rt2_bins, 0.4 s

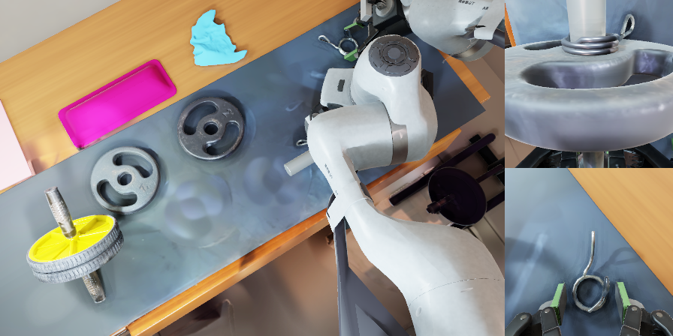R 745 -361 17, 35 51 -79, 83 -55 0, 62. L 557 -243 66, 0 -8 -100, 100 -1 0, 28. Camera 390 119 1005, 22 -14 -97, -53 -85 0

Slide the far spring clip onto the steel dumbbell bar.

0 129 128 128 128 127 128 85 128 128 128 128 128 128 254
